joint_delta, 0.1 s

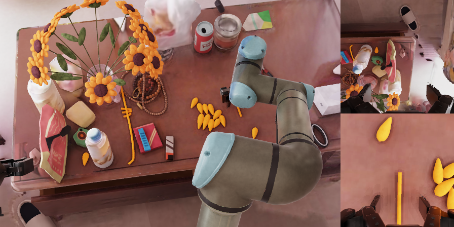R joints 68 -56 90 -124 -90 -26, 662 -353 23, 0 0 -100, -9 100 0, 64. L joints 71 -128 112 -103 -81 -14, 371 289 420, 49 1 -87, 3 100 2, 88. Camera -2 -27 1297, 45 -6 -89, -14 -99 0

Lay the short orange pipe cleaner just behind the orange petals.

R500505503493500500499
